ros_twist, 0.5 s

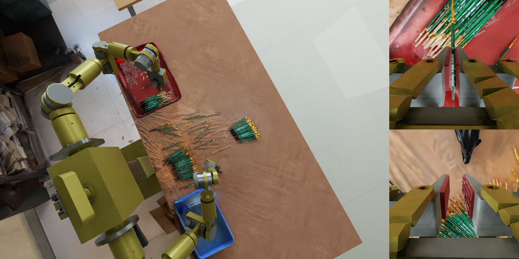R 429 -165 72, -3 8 -100, -67 -74 -4, 16. L 400 380 116, -15 -14 -98, -67 74 0, 4. Camera 426 -26 1287, 4 7 -100, 89 -46 0

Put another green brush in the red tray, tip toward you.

right_twist: {linear: {x: 0.033, y: 0.050, z: -0.008}, angular: {x: -0.05, y: -0.18, z: 0.34}}
right_gripper: {position: 0.018}
left_twist: {linear: {x: -0.023, y: 0.044, z: 0.003}, angular: {x: -0.01, y: -0.01, z: -0.40}}
left_gripper: {position: 0.000}
